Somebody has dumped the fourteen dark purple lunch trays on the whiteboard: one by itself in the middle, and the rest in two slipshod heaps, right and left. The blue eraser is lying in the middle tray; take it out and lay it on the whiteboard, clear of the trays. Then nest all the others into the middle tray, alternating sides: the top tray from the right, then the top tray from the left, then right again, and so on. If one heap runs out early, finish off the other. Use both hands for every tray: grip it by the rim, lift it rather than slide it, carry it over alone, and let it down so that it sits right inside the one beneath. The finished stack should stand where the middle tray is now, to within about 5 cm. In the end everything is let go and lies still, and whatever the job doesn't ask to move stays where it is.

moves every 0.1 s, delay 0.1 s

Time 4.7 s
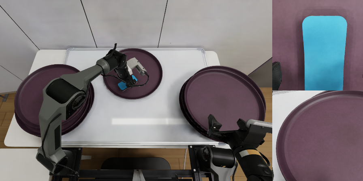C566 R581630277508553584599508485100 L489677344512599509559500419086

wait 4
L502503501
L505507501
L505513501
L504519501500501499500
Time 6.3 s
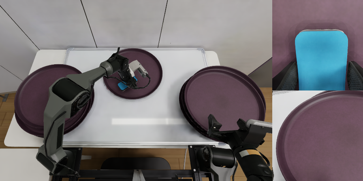C566 R581630277508553584599508485100 L492683345514598510558500418047

L497503498499500501460
L497502498499500501460
L497502498499500501460
L498502498
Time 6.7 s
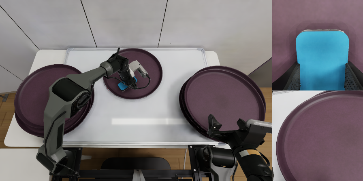C566 R581630277508553584599508485100 L492684344514599510558500418043

L498502498
L498501499
L498501499
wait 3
L499492499
L499483499
L501471491
L504461484
L509464467
L514472452
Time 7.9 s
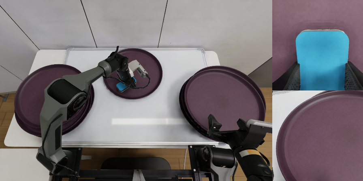C566 R581630277508553584599508485100 L491678340512599508558499419043

L516484440
L519490438502499497490
L520492437503499496490
L521492437503498496490
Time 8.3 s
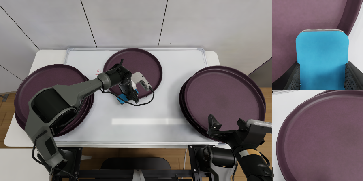C566 R581630277508553584599508485100 L494674318510599506558499418043

L521495440503499496490
L520499443503499496490
L517509456503499495490
L515517468503499495490
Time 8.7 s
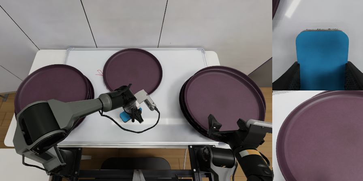C566 R581630277508553584599508485100 L497675296509599506558499419043

L513520484503499495490
L512521495503499495490
L510518501502500496490
L510514502502500496490
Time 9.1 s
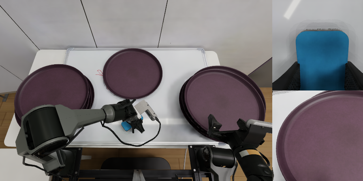C566 R581630277508553584599508485100 L499683290511599508559500419043

L509506502502500497490
L509502503502500497490
L508501502
L507500502
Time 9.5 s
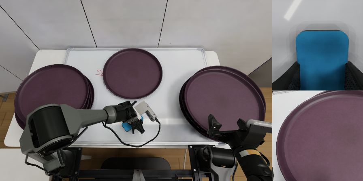C566 R581630277508553584599508485100 L499685290512599509559500420043

L507500502
L507500501
L506500501
L505500501
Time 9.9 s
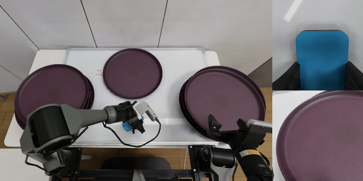C566 R581630277508553584599508485100 L500685290513599509559500420043

L504500501
L503500500
L502500500
hold
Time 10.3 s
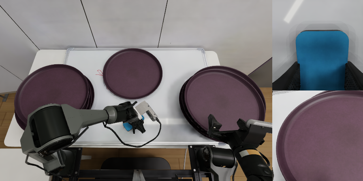C566 R581630277508553584599508485100 L500686290513599510559500419043

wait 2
L501500500500500500527
L500500500500500500527
L500500500500500500522
L499497501
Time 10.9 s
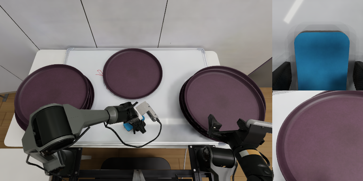C566 R581630277508553584599508485100 L501686290514599510559500419066

L499497500
L499498500
L499498501
L499498500
L499498500
L499498500
L499498500
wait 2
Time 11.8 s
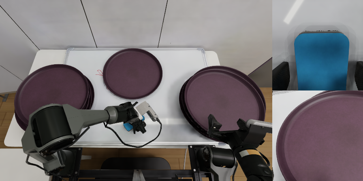C566 R581630277508553584599508485100 L501686290514599510559500419068

hold
hold
R501502502497500499500 L499491500
R503504505494501498500 L499483500
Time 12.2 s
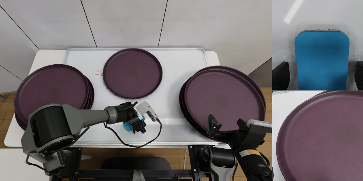C566 R581630277508554584599508485100 L501686290514599510559500419068

R508507511487502496500 L499461500500499499500
R512507515482502494500 L500444500500498497500
R517504520480502495500 L500429500501494493500
R521501524480501496500 L500423499501491489500
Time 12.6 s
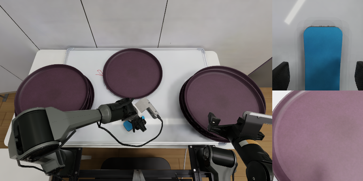C566 R584634280513569571598500482100 L501669290516598511561499421068

R524499524483501498500 L507431503501488487500
R527499522486501498500 L515441507501486486500
R531499522488500500460 L534460518501484485460
R532500523488499502460 L548473526501482483460
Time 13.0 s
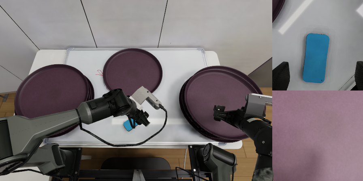C566 R591634286516581557598496480093 L504650292527595516570492429061

R539502523489499503460 L559485532501481480472
R544504521490499504463 L566494535502481479490
R552507518492499505476 L571496538503481478500
R556510517493500506492 L574496539504481478500
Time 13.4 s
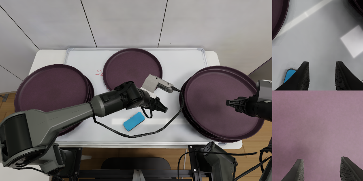C566 R604635294512588545598497480033 L522645301541588525581478446026

R563517511494500507500 L577495540504482479500
R568523507496500508500 L578495541504484480500
R567528500498500507500 L571502537503488484500
R562529496500500506500 L562509532503492488500
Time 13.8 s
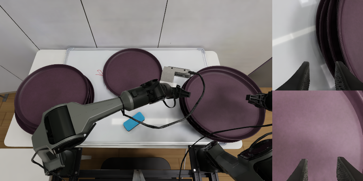C566 R625642297503593537597505478029 L546646315551577538585462463025

R547523495501500504500 L542515520502496493500
R535517496 L527518511501499497500
R520508498 L514512504
R511503500 L509504502
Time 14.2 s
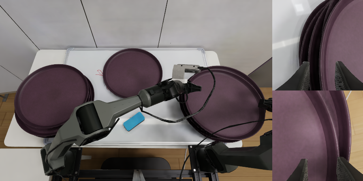C566 R640651295498593537597511478029 L558652322553573542584457468025

R505500501 L506500500
R504499501 L506498500502501498500
R503499500 L506498500
R503499500 L506498500
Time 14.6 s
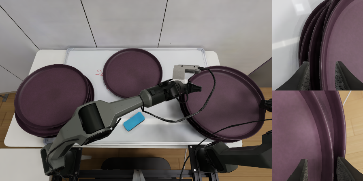C566 R641651295498593537597511478029 L559652322553573542584457468025

R503499500 L505499500
R502499501 L504499500
L502500500
hold
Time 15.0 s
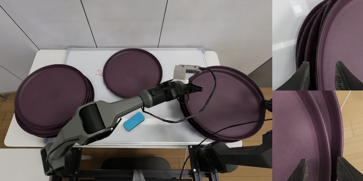C566 R642651295499592538597510478029 L560652322555572542584456467025

hold
hold
hold
R501505501 L503505501
R502510503501501500500 L506509502
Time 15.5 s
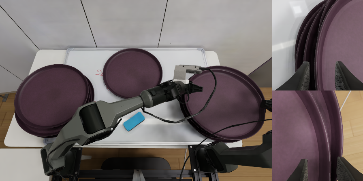C566 R642651296499592538597510478029 L560652322555572543583456466025

R503512503 L507511503500500499500
R501510502 L505508502
R498510501 L504506502
R497510501 L503505502
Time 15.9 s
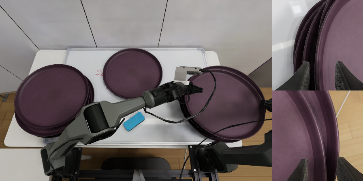C566 R644654297500592539597510477029 L562656322555572542583456466025

R497511501 L503506503
R497511501 L503507503
R496510501 L503506503
R496507501 L502504502
